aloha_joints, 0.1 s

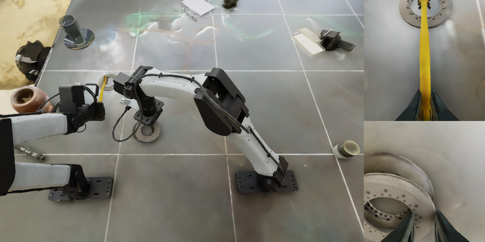R joints 59 137 114 -67 0 -1, 241 82 29, 0 -1 -100, 86 -51 0, 24. L joints -2 78 21 8 0 0, 306 297 34, 65 -3 -76, -4 -100 0, 11. Camera -111 -19 708, 46 -2 -89, -4 -100 0
[-0.041, 1.358, 0.362, 0.136, -0.005, 0.000, 0.11, 1.021, 2.393, 1.986, -1.173, -0.002, -0.012, 0.24]

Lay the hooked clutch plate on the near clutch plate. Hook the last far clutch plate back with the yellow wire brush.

[-0.045, 1.328, 0.393, 0.111, -0.001, 0.003, 0.05, 1.025, 2.420, 2.027, -1.167, -0.001, 0.002, 0.18]
